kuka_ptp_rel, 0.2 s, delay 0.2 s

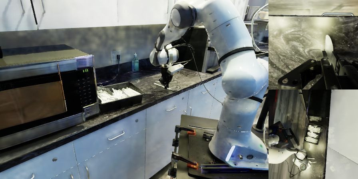R joints -31 35 -29 -111 13 144 -30, 314 -547 20, -9 -10 -99, 58 80 -13, 15. Camera 231 620 502, 26 -88 -40, -96 -28 -1

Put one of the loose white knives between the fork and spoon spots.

PTP_REL {A1 0.22, A2 0.10, A3 -0.17, A4 0.18, A5 -0.01, A6 -0.27, A7 0.18}
GRIP(0.0)
